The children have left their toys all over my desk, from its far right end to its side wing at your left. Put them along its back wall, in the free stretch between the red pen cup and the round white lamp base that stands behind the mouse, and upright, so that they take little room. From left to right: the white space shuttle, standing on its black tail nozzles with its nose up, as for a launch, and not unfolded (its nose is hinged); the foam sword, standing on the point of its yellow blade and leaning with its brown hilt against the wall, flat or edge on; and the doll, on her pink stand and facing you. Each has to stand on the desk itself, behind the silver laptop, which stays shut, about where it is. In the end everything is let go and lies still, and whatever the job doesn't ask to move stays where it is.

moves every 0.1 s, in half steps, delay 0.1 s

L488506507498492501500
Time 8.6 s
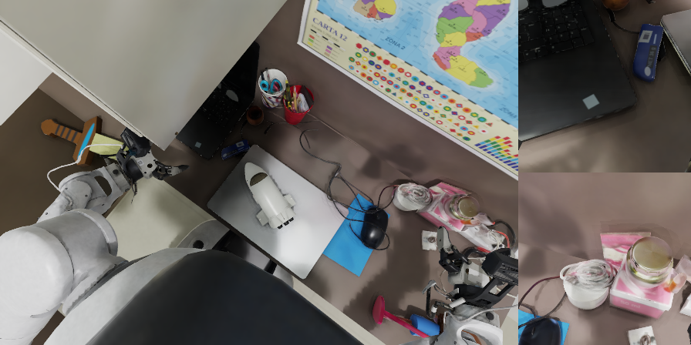C578 R615649250534526591594498466120e539676157 L446679308576529558561501421121e379633199

L478510513497484502500
L458514519494474501500
L445516522492468502500
L435518521489464505500
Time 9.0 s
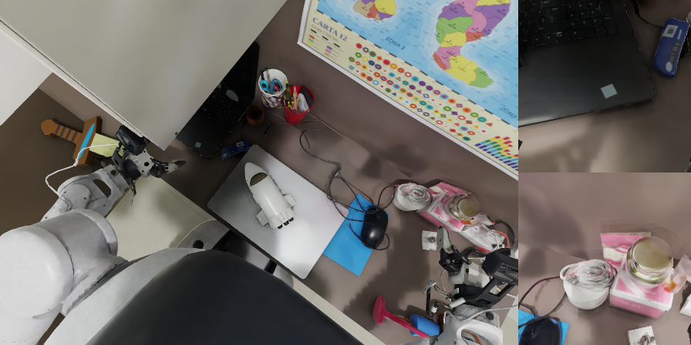C578 R615649250534526591594498466120e539676157 L440682312566533567571499430121e382633196

L434516522489464505500
L433514520489464505500
L431514518488464503500
L433512517488464503500
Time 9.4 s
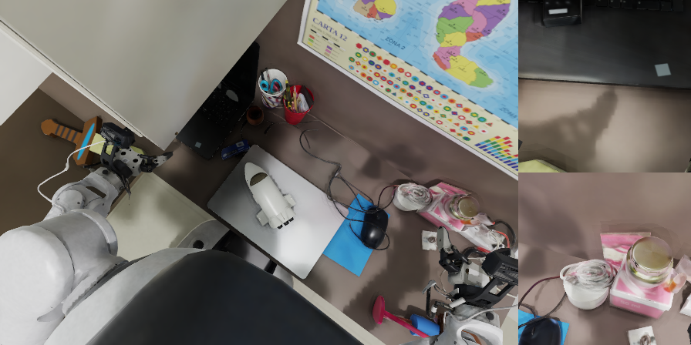C578 R615649250534526591594498466120e539676157 L425686316545541579588496452121e387633192

L433512520488464503500
L434508519488466500495
L434508519488466500495
L431510518488464500490
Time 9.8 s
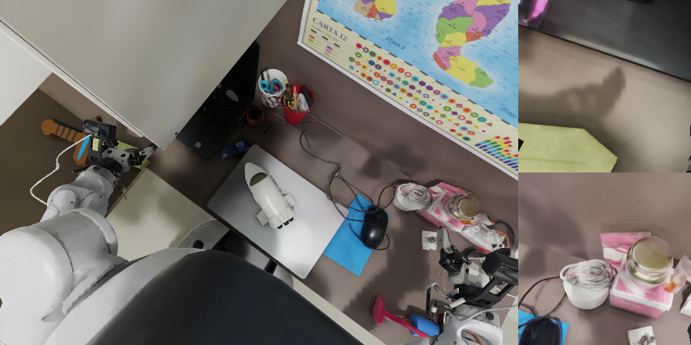C578 R615649250534526591594498466120e539676157 L411689319523551583597494477118e391636191

L433508517490464499493
L433508517490464499490
L433508517487466498493
L433508517486466497490
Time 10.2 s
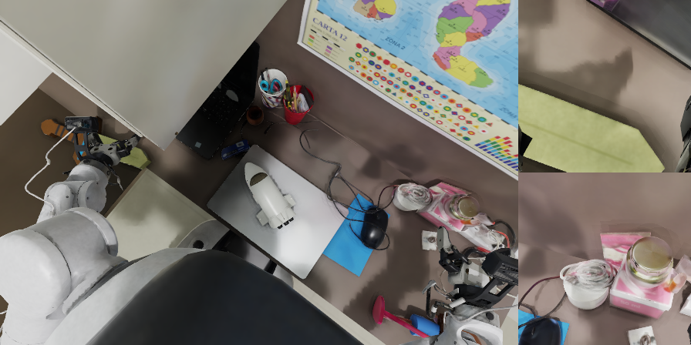C578 R615649250534526591594498466120e539676157 L395692322498560580599493507104e393642194

L431506518489464497493
L431508518490464495490
L433508517490464495493
L430506516490464495490
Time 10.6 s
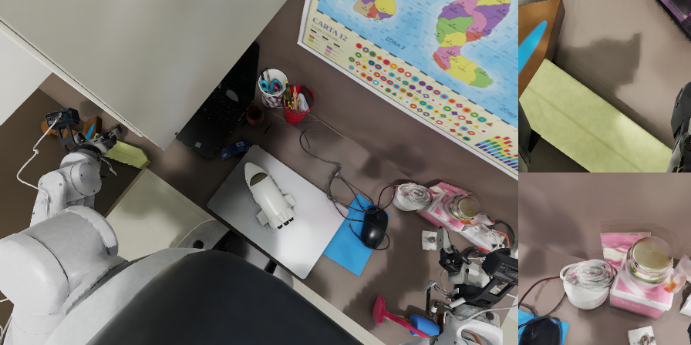C578 R615649250534526591594498466120e539676157 L382694325482567572595492531094e392648200

L432506515490466495493
L432506515490464495490
L432506515490464495493
L434504514489464493491
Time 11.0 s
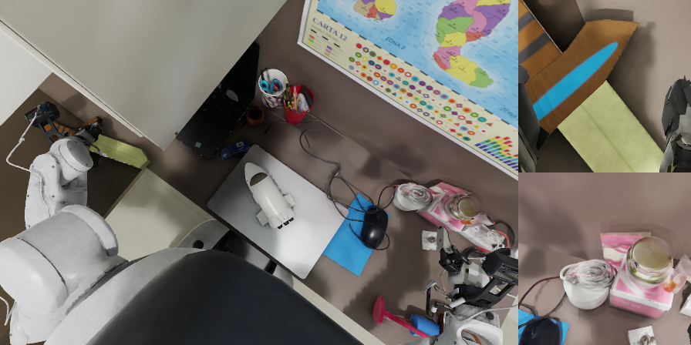C578 R615649250534526591594498466120e539676157 L366697327466575557580492559080e388654212

L432502511489464493495
L433500513489464493500
L438502510491466494500e495520564
L460500508495480496500e513524541
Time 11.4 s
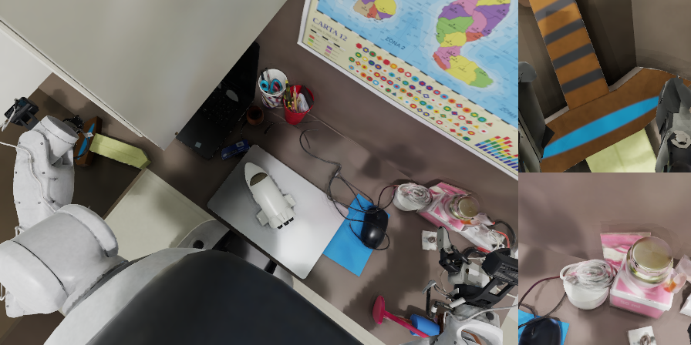C578 R615649250534526591594498466120e539676157 L352698328457581539562495578075e383655224

L473502505496482493500
L467498504493480497500
L467496504495482499500
L474498504496486498500e505510532
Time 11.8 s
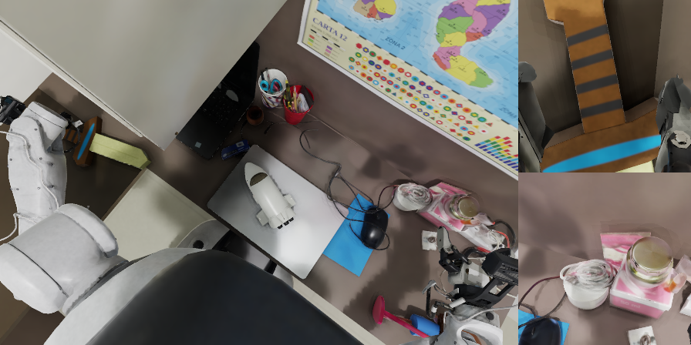C578 R615649250534526591594498466120e539676157 L347698328455584530551496586075e383657231

L485500502496492498500e518518522
L492500502498492497500
L488500500498490497500
L486498499497492499500
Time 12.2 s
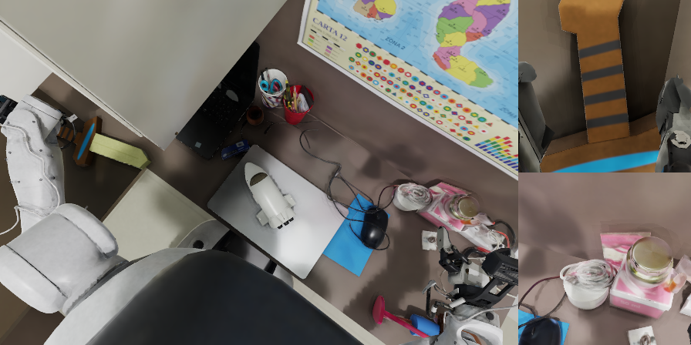C578 R615649250534526591594498466120e539676157 L344698328455585526546498589075e383658235

L486498499497492499500e510510520
L486498499497492499500e516514523
L492500502498492497500
L494500501499494498500
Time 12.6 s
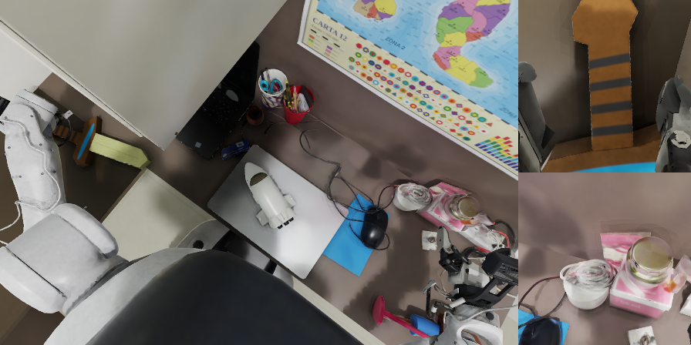C578 R615649250534526591594498466120e539676157 L341698328454586521541500591075e384659239

L494498501
hold
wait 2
L518518499497498495500
L530536496497498490500
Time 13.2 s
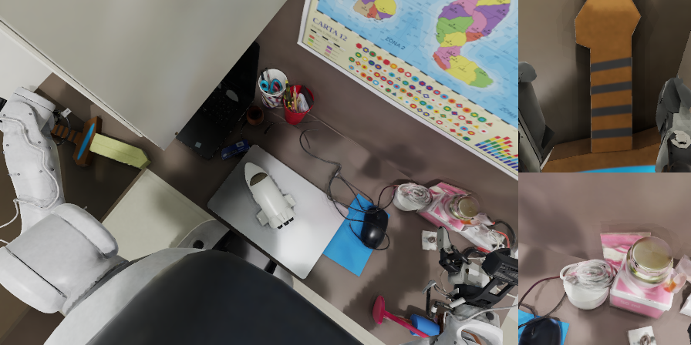C578 R615649250534526591594498466120e539676157 L341699328455587520539500592075e383659240

L525532494495500491500
L514530496497498495500
L509530499
L509530499
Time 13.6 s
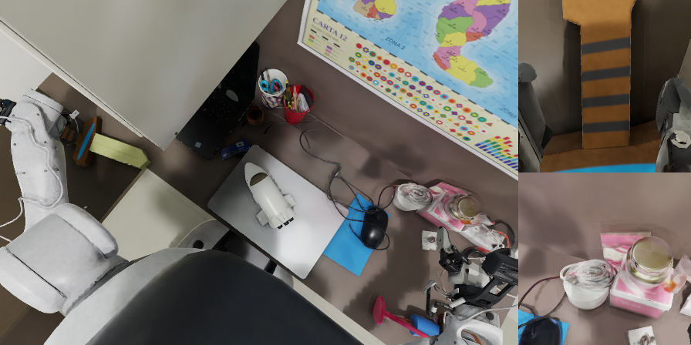C578 R615649250534526591594498466120e539676157 L345705327458589517538500593075e386660240

L509526499500500496500e541528510
L507520500e546530514
L508514502
L504512500
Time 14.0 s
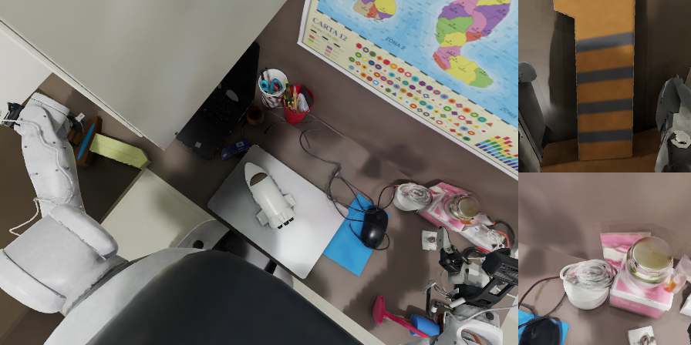C578 R615649250534526591594498466120e539676157 L346709327459590517538500592075e391664241

L502512499e532518511
L502514499e539520514
L507514503
L503510501
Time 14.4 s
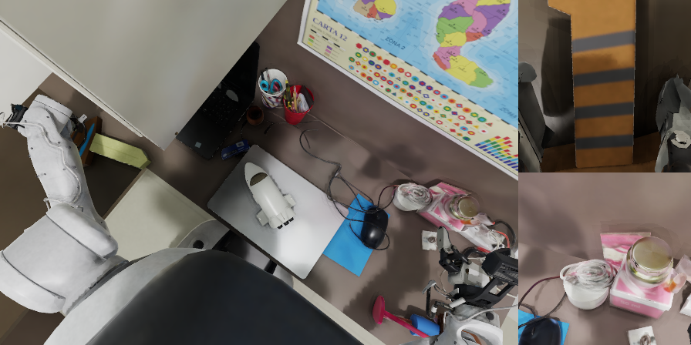C578 R615649250534526591594498466120e539676157 L346711327459590517538500592075e396667243

L500506500e520508509
Le517508508
L504502500
hold
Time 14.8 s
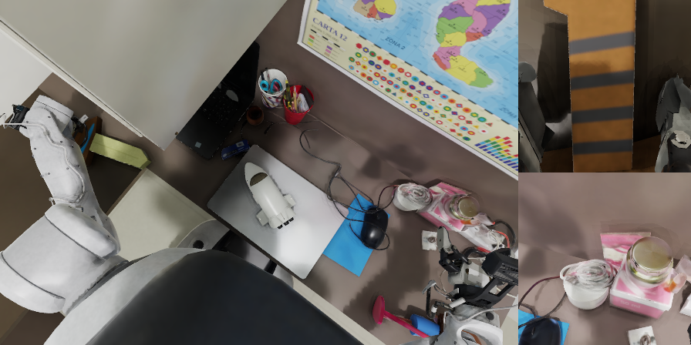C578 R615649250534526591594498466120e539676157 L346712327459590517538500593075e399668244

hold
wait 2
L500500500500500500460
L500500500500500500460
L500486500500500500460
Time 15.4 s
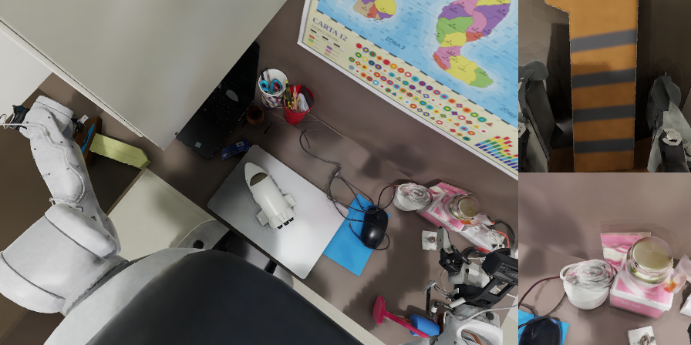C578 R615649250534526591594498466120e539676157 L347712327460590517538500593053e399668244

L500472500500500500460e518506515
L510454505505508501460e481492484
L532450511511516495460
L537460503510528501460
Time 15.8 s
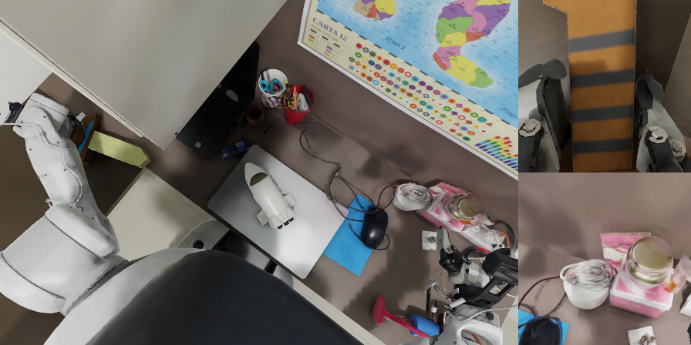C578 R615649250534526591594498466120e539676157 L351705328463590523543495590042e398667241

L551474504514536501490e524508455
L567486506516536495490e537514457
L568486508515534493490
L566488504512534497490
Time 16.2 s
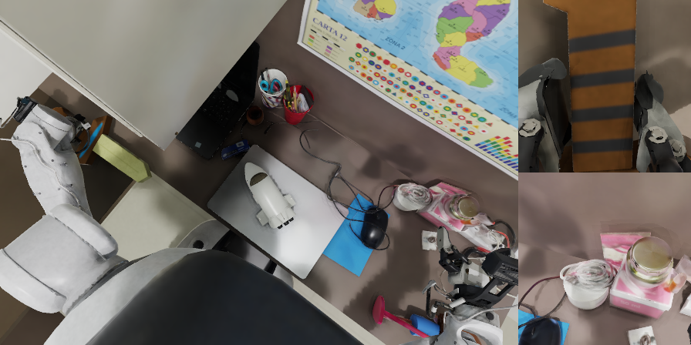C578 R615649250534526591594498466120e539676157 L361701330472588539562486577042e398667232

L568490503512532497490
L570490504510532497490e489484460
L570490504508532498490e477480462
L567492502507532500490
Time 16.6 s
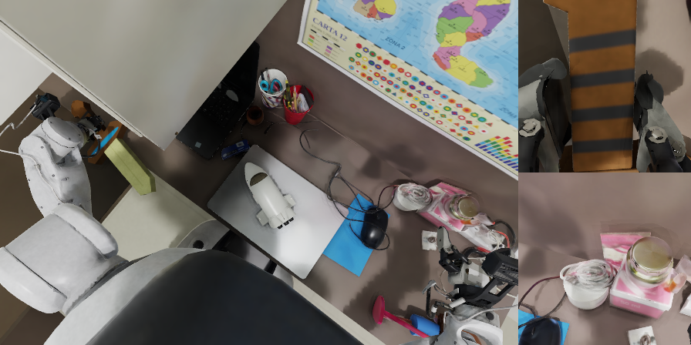C578 R615649250534526591594498466120e539676157 L376699331486585551578478558042e400666224

L571492501506530499490
L571492501506528499490e487486478
L572490503507528500490e480484479
L570490500505528504490
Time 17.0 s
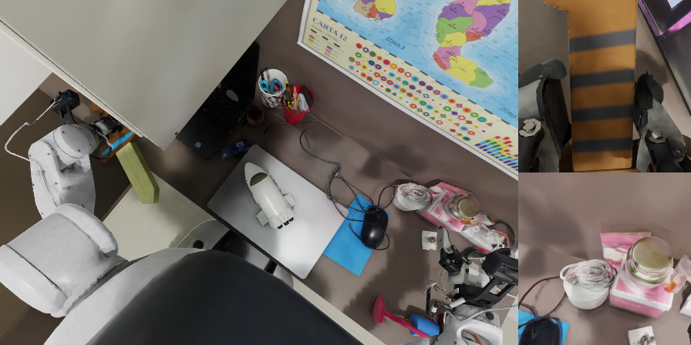C578 R615649250534526591594498466120e539676157 L390697332498582558588474539042e398663220

L574488502505528504490
L572488503505526501490
L571488501507526503490
L573486500506524506490e478488499
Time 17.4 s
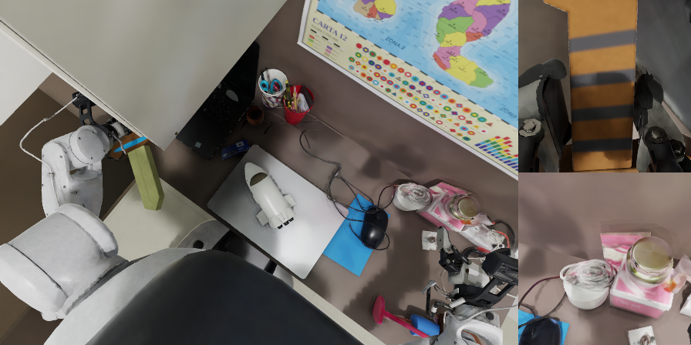C578 R615649250534526591594498466120e539676157 L405694332508579560595475520041e396662218

L573486500506524506490e474488504
L572484499507524508490
L573484498507522508490
L573484498507522508490
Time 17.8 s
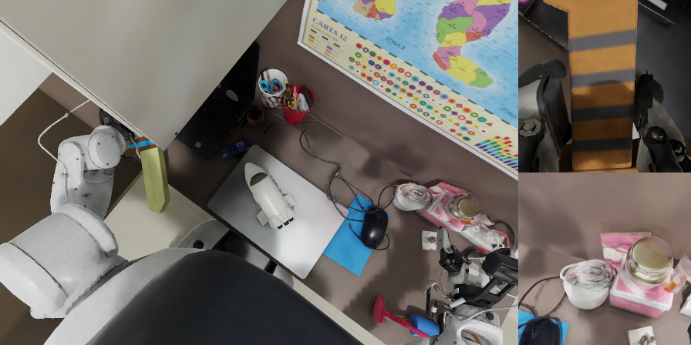C578 R615649250534526591594498466120e539676157 L421691332515577562598480501041e393660219

L573482498508522509490
L574480499509522511490
L576480498510522508490
L576480498510520508490
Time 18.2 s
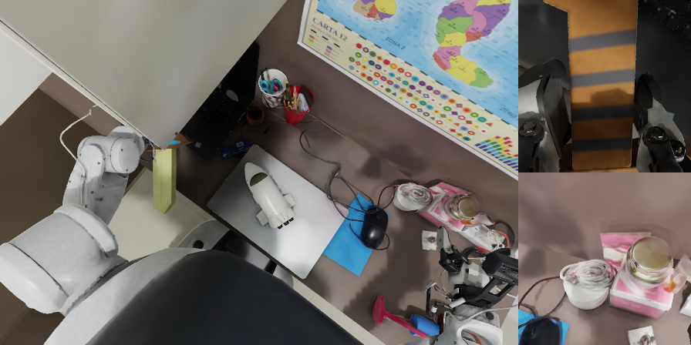C578 R615649250534526591594498466120e539676157 L435687332519574565598488486041e391661223

L575480497511520510490
L577480495511520510490e483500541
L574480495511520510490e485502544
L575478497512520509490
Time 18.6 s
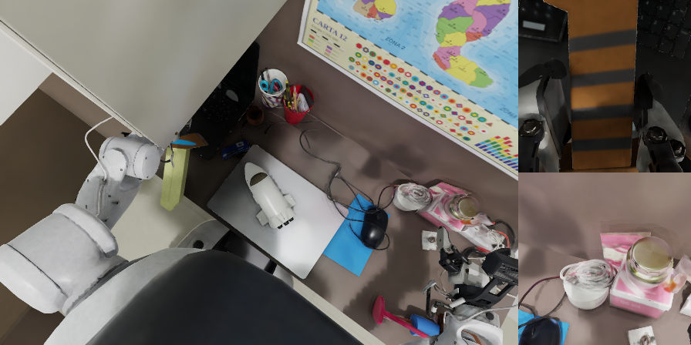C578 R615649250534526591594498466120e539676157 L448684332521571567596496474041e389661229

L575478497512518509490
L576478494512520509490
L576476494514520508490
L574476495515518510490
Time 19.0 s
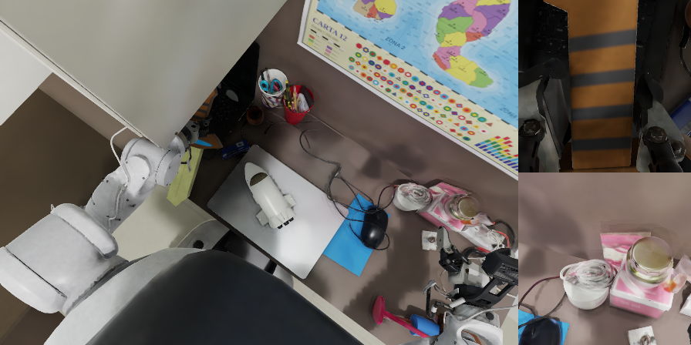C578 R615649250534526591594498466120e539676157 L464679331525565571592508460041e390663239

L575478492515518510490
L575478492514518508490
L573478493514518508490
L574476495517518508490
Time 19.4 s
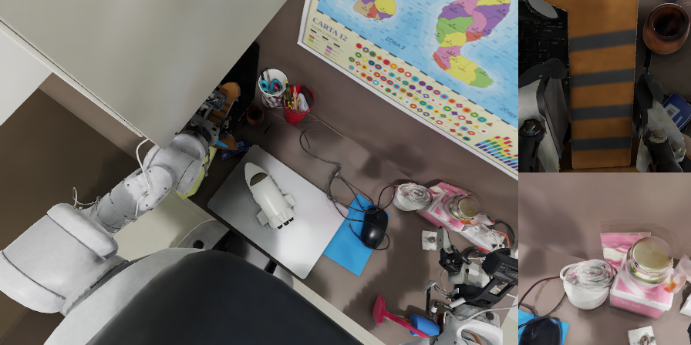C578 R615649250534526591594498466120e539676157 L476675330529560575586517452041e394665247

L573478493517518508490
L572478491516518507490
L570476492516518507490
L572476491518518506490
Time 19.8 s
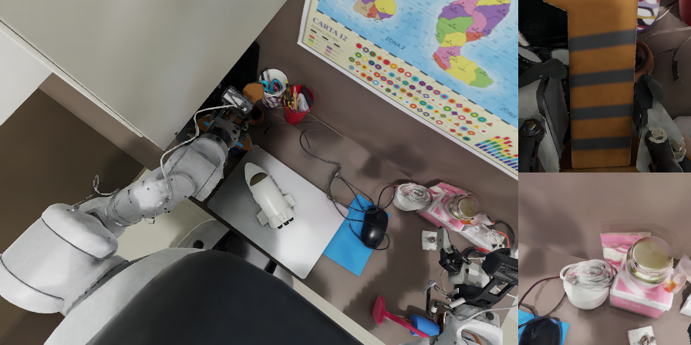C578 R615649250534526591594498466120e539676157 L490670329535552578579529445041e400668254

L572476491516516504490e547514509
L572478491516516504490e550516505
L572478491515516502490
L569476491516516504490
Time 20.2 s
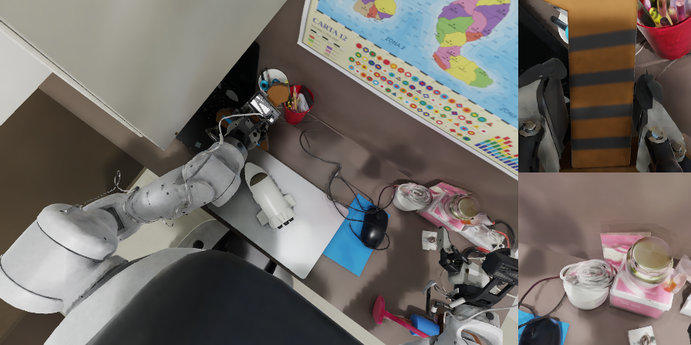C578 R615649250534526591594498466120e539676157 L506664327544543579570539440041e410670258

L569474491516516504490
L571474490515516502490e541506510
L571474490517516501490e541506506
L570476488516516500490
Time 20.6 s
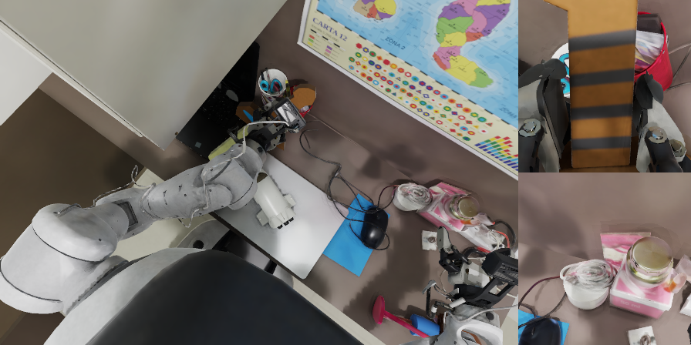C578 R615649250534526591594498466120e539676157 L518659326551535579563548438041e417671262

L567476487515516498490
L567474487515516498490
L567474487512514497490
L569472486512514493490
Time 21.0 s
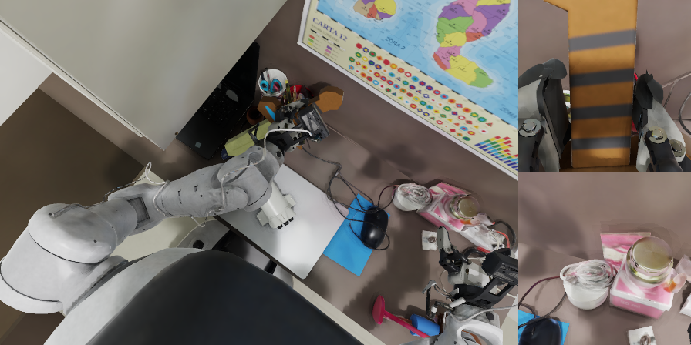C578 R615649250534526591594498466120e539676157 L532654324560526576557553437041e424670264

L568472485512514493490
L565474484507510489490
L566472481507510484490e543502490
L566474481506510482490e541502487
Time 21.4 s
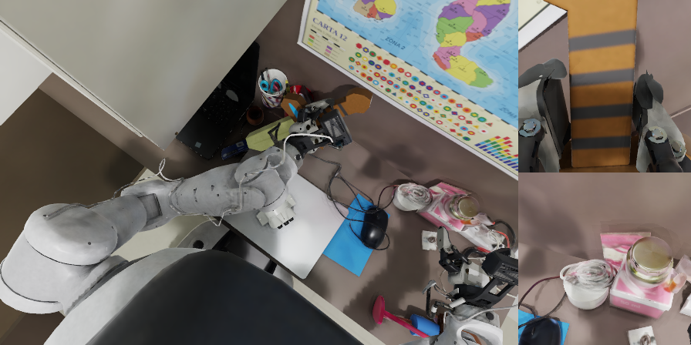C578 R615649250534526591594498466120e539676157 L548647320569514571555553436041e433670266

L562476479500506477490
L563474476497504472490
L555480476494500466490
L546484479490496464490
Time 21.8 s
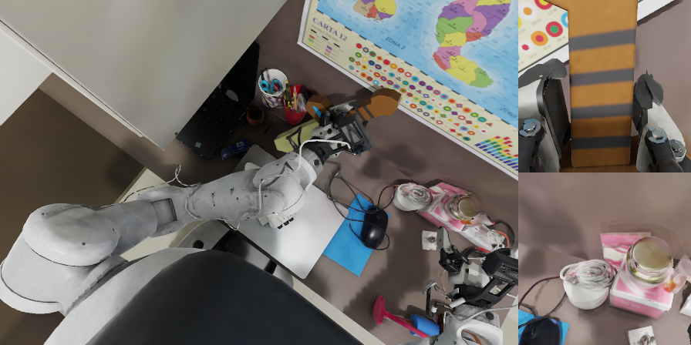C578 R615649250534526591594498466120e539676157 L559641316572502569562542434041e440670262

L537494480488494465490
L530498484489492467490
L527510495487490468490
L526516501490490471490
